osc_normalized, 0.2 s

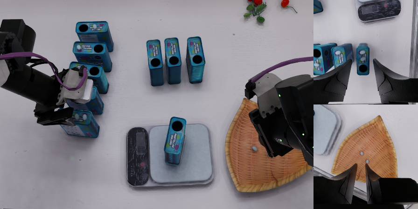R 244 -179 114, 45 29 -85, 56 -83 1, 20. L 287 234 132, -6 -64 -77, -100 8 1, 53. Camera 1 13 855, 39 5 -92, 4 -100 -4

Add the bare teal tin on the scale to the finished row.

[0.002, 0.247, 0.217, 0.021, -0.080, -0.261, 0.48, 0.000, 0.000, 0.000, 0.000, 0.000, 0.000, -0.19]
